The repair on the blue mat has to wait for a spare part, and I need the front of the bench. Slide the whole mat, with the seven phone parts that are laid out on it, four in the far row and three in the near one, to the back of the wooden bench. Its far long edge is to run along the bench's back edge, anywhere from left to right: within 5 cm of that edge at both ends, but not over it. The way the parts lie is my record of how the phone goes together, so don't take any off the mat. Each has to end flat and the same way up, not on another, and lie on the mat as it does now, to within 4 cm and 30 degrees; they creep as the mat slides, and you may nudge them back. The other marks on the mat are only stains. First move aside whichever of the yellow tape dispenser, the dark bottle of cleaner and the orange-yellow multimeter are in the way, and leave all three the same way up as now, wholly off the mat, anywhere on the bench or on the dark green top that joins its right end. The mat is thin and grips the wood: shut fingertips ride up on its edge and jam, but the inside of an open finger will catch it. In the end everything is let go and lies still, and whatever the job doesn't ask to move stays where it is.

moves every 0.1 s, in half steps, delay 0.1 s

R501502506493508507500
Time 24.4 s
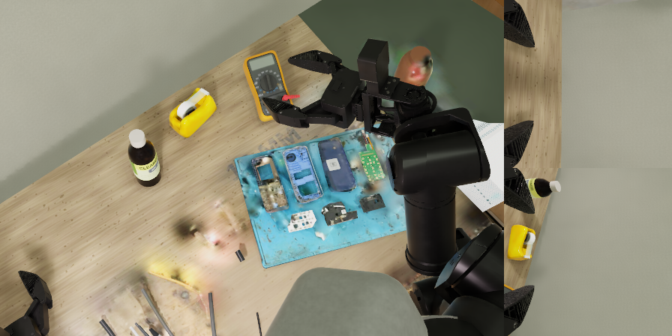C565 R505683381416527547549501587093e577711289 L383722298441530575578500562093e481712190

R502506511487516513500
R504510517477528521500
R505514522471534527500
R508530529472534510500
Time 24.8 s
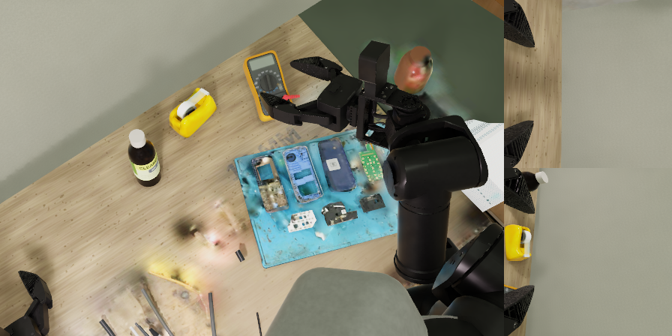C565 R504685384422523557562521576093e572712287 L383722298441530575578500562093e481712190

R517552537467534493500
R507548533469526475500
R504540534469522463500
R519564541461526446500e547440663
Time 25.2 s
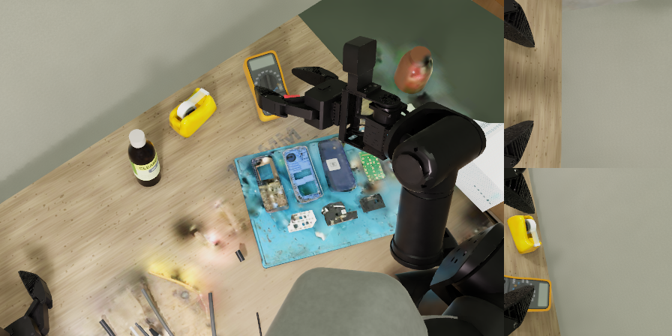C565 R505694390435540564576527559093e570710295 L383722298441530575578500562093e481712190

R530582546451530435500e543420677
R540590549446534425500e558398692
R554604553440538416500e602350715
R567610550439538418500e607334704
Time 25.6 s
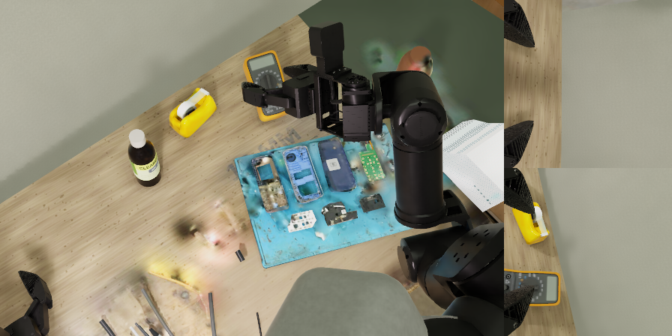C565 R499699395447557563583522550093e577700313 L383722298441530575578500562093e481712190

R589622543441538417500e592328675
R598604532457532434500e559374612
R570556521483518463500e526440545
R516514505497502491500
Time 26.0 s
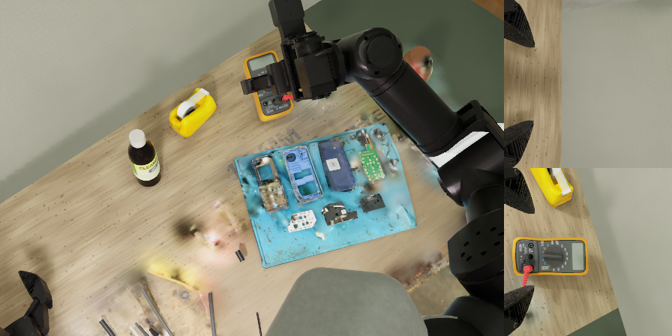C565 R510714401483585550595500532093e588682334 L383722298441530575578500562093e481712190

hold
hold
hold
hold
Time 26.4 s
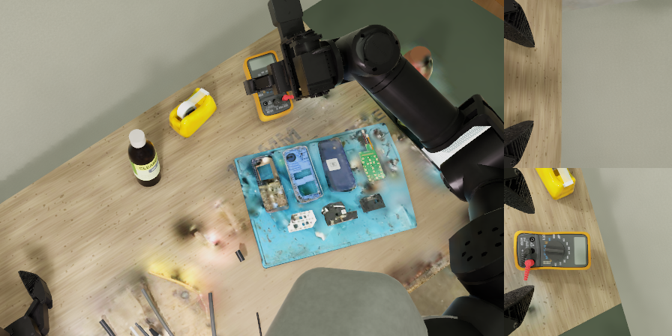C565 R510714401483585550595500533093e588681335 L383722298441530575578500562093e481712190

R495522511
R491540525500502500500
R491552530
R488552530e496488509
R492550528e499486509
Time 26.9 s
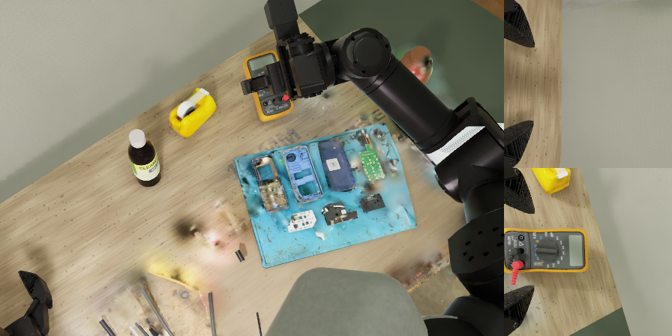C565 R507723406482585550595502532093e586681336 L383722298441530575578500562093e481712190

R499544528
R493542522
R490540522
R494524513500502500460
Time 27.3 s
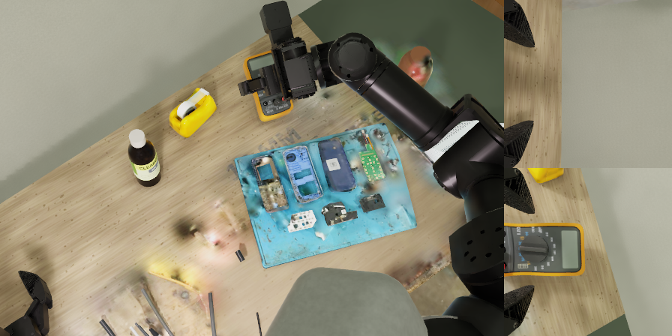C565 R506732412483585550595500532093e585680337 L383722298441530575578500562093e481712190

R498508503500502500460
R497502501500500500460
R501498498501500498460
R502498501501500498460
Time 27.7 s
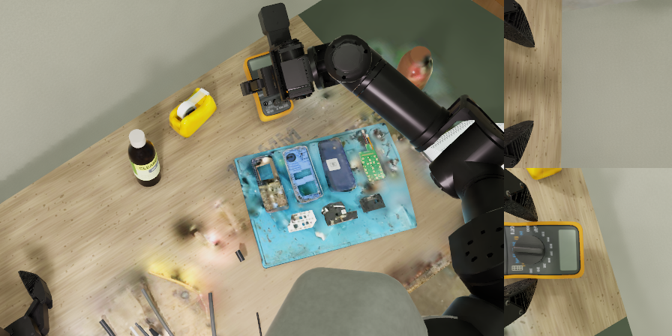C565 R506733412484585550595500531076e584680337 L383722298441530575578500562093e481712190

R500498500500500500460
R498484499
R498468499
R498456503
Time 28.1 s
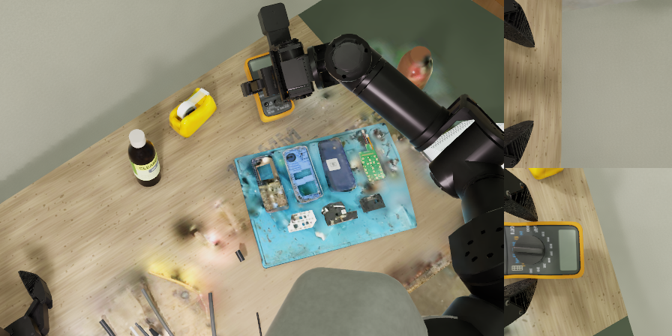C565 R506731411484586549595499532076e583680337 L383722298441530575578500562093e481712190

R498454506
R498470506
R498486506
R501494503
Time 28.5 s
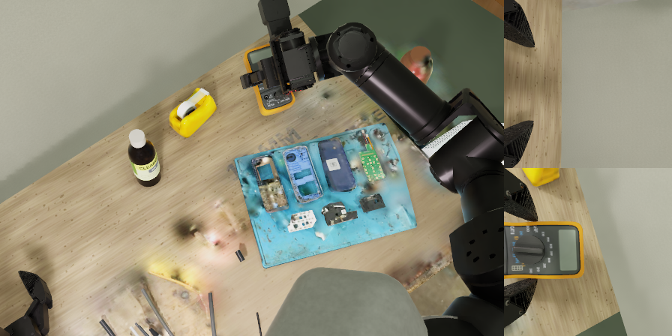C565 R506726412484585550595500532076e584678338 L383722298441530575578500562093e481712190

R501496503
R501496503
R501496503
R501496503
R501496503
R499496502
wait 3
R518498516
R536498533
R569500559
R585500571
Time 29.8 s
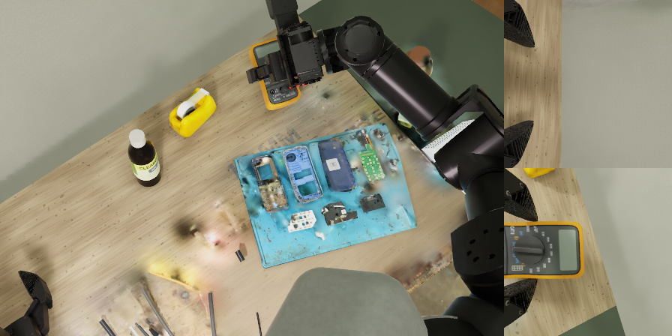C565 R512725417482585550595500533076e586675340 L383722298441530575578500562093e481712190

R602498585501506498490
R603498588
R604500586
R604500583
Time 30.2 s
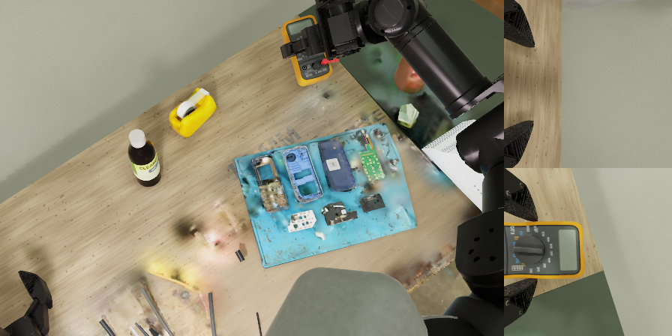C565 R532725435483585551595500531076e591666343 L383722298441530575578500562093e481712190

R604500583
R602498585
R589500572500504500490
R574502559
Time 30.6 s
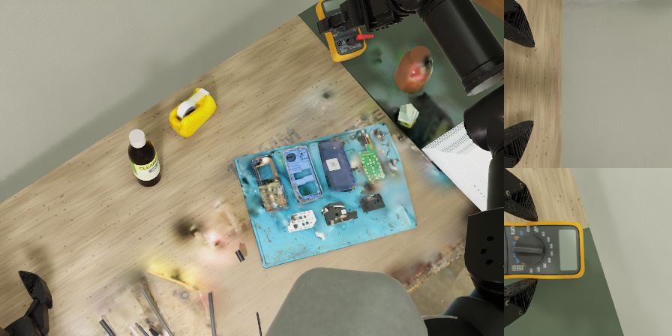C565 R552726452484585551595500530076e589657346 L383722298441530575578500562093e481712190

R544516538e459482512
R523526520
R500534504
R502536501
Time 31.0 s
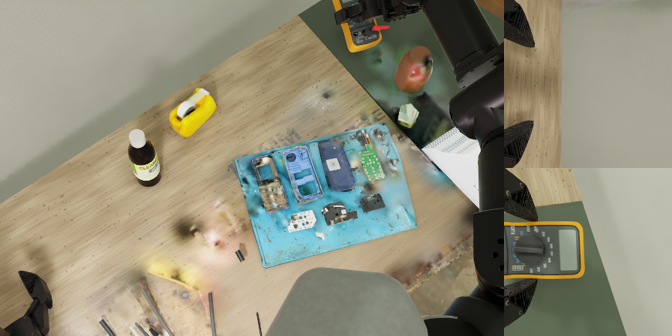C565 R559730457484584551596500529076e584654348 L383722298441530575578500562093e481712190

R501526498498500499518
R503514495498500499518
R501500498500502500515
R501502498500500500508
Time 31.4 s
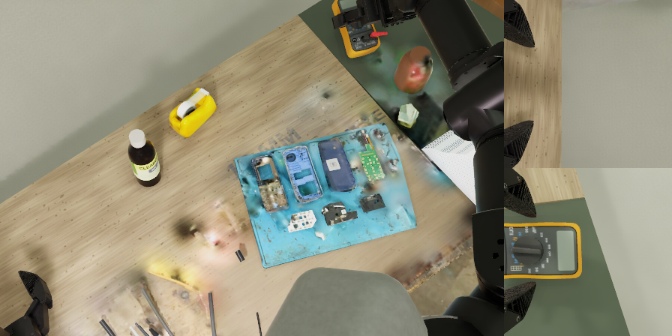C565 R558732457485584551596500529091e583655348 L383722298441530575578500562093e481712190

R502506497
R504506498
R504506498
R502504497
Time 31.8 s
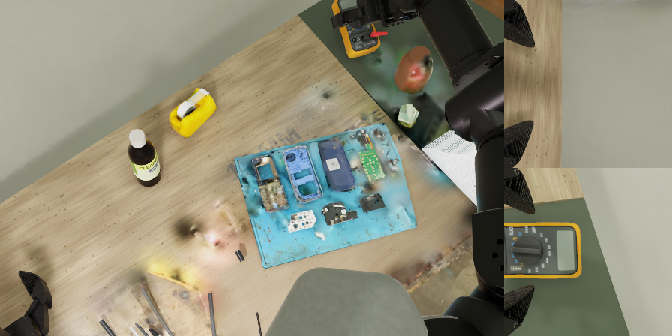C565 R558732457484584551596500529093e583655348 L383722298441530575578500562093e481712190

R502504497
R502506497
R502506497
R502506497
R502506497
R502506497
R502506497
hold
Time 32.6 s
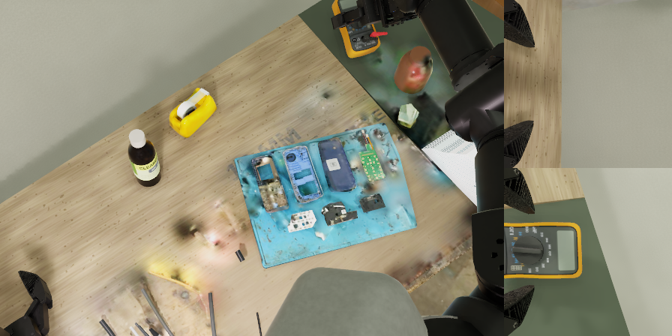C565 R559733457484584551596500529093e584655348 L383722298441530575578500562093e481712190

hold
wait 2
R504478486
R510454473
R512422460
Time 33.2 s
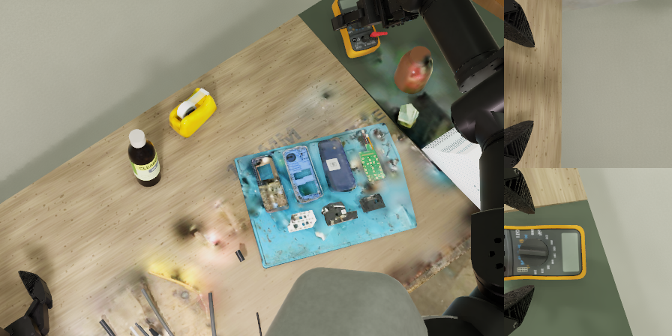C565 R559729454484585551596500529093e589655347 L383722298441530575578500562093e481712190

R508408443
R475428443502476494500
R445460445501454487500
R412490444502444482500
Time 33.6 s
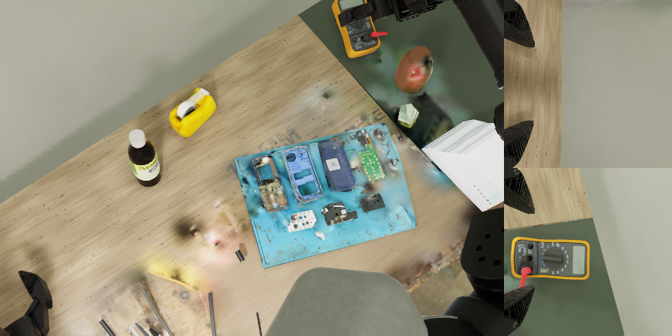C565 R554715442480586547590497544093e600653344 L383722298441530575578500562093e481712190

R405500448503440481500
R397506446502438482500
R398504448502440482500
R396504447502440482500
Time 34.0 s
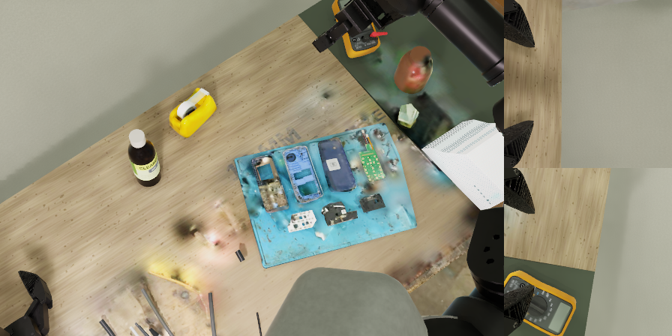C565 R535716431472588538562486577093e597651346 L383722298441530575578500562093e481712190

R393506445502438482500
R397506446503438481500
R397506446503438481500
R399504447502438482500
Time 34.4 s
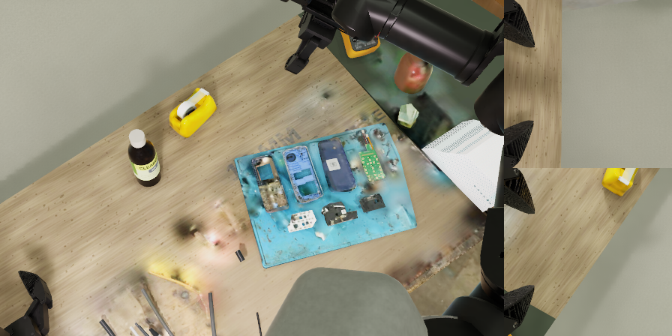C565 R513717420469592526520479596093e588649348 L383722298441530575578500562093e481712190

R399506447502440482500
R404506450502442482500
R402506449502440482500
R405506451503440481500e419504500
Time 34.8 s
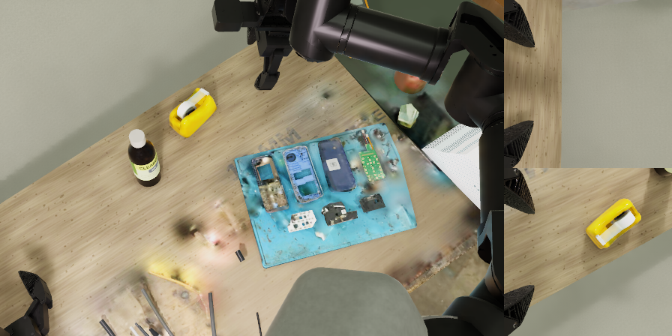C565 R492718408472595513473479594093e575648350 L383722298441530575578500562093e481712190

R405506451503442481500e411508495
R407508452501446484500
R416506458503450485500
R439502473503464488500
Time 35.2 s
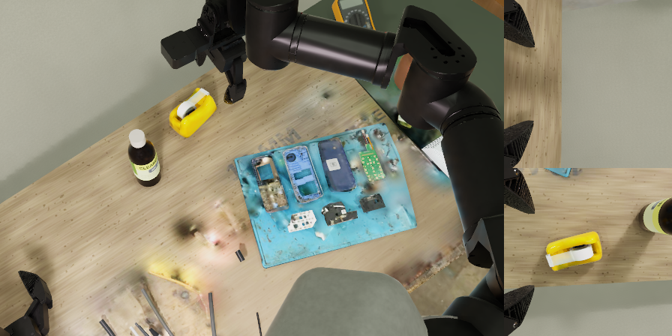C565 R472720398480598505435483574093e559648349 L383722298441530575578500562093e481712190

R457502482501474491500
R483500496500488496500
hold
R504500505
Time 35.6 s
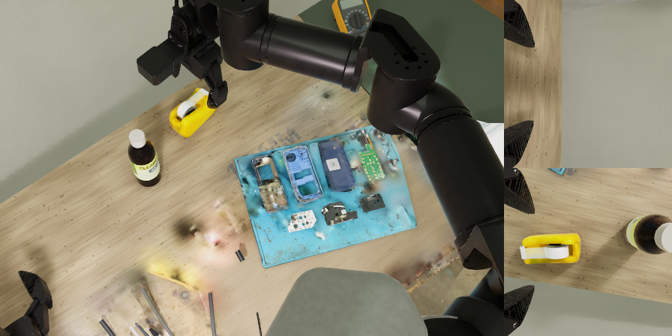C565 R467720395483598503426485566093e550647347 L383722298441530575578500562093e481712190

R502500504
R503500502
hold
hold
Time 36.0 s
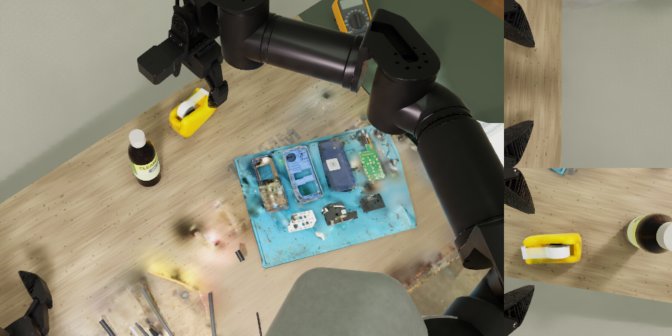C565 R467720395483598503426485566093e549647347 L383722298441530575578500562093e481712190

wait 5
R499518502501496498500
R496540502501492498500
R494554501501492498500
R497554501501494498500
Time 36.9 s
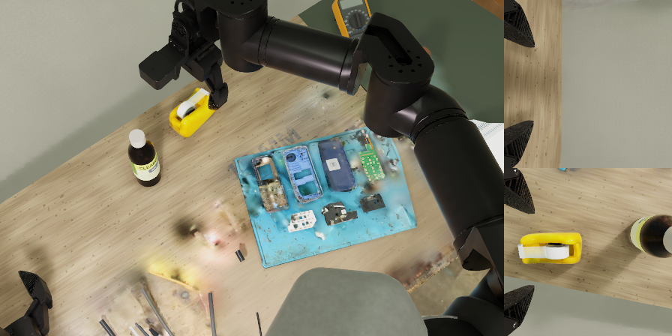C565 R466726396484599503423485562093e547649346 L383722298441530575578500562093e481712190

R496550500
R496548500
R493546500
R493544500
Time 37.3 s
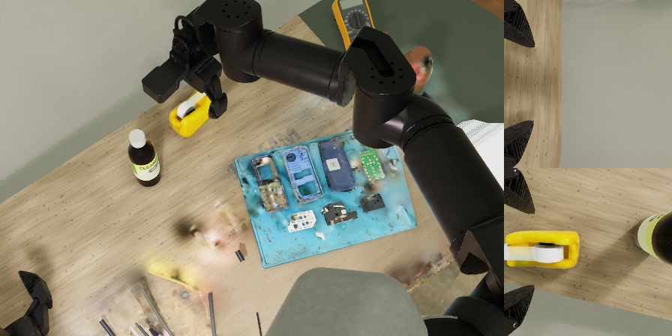C565 R465735396484599503422485561093e543653343 L383722298441530575578500562093e481712190

R496528500498500499460
R501512498498500499460
R500504500500502500460
R500504500500502500460
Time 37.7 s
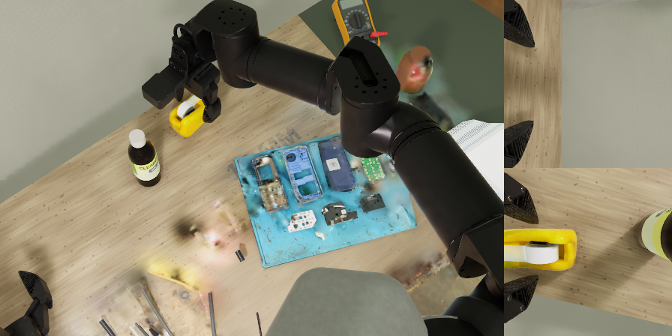C565 R465738396484599503423486562056e540654341 L383722298441530575578500562093e481712190

R498504499499500502460
R498504499499500502460
R498490499500500500460
R498474499500500500460
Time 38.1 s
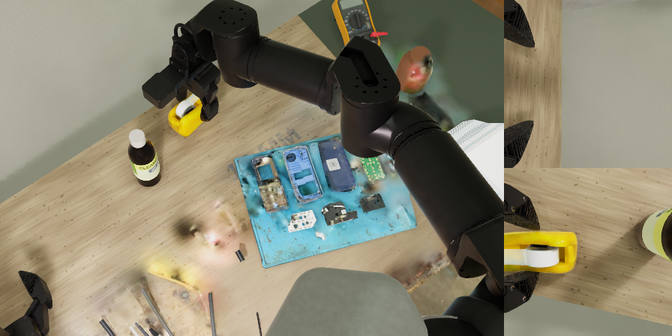C565 R465738396485599503423486562054e540654342 L383722298441530575578500562093e481712190

R496462500
R494456501
R494472501
R494486501
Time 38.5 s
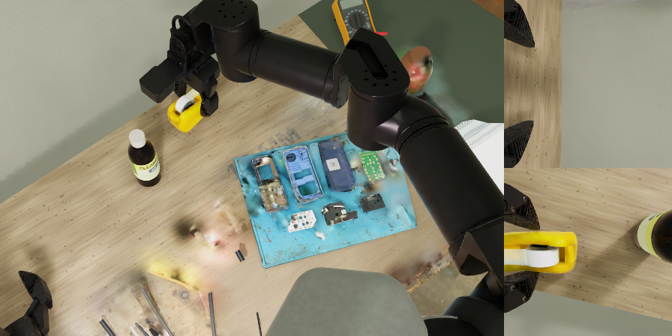C565 R465732396485599503422486562054e542652343 L383722298441530575578500562093e481712190

R496496500
R497498498
R497498498
R496496500
R496498500
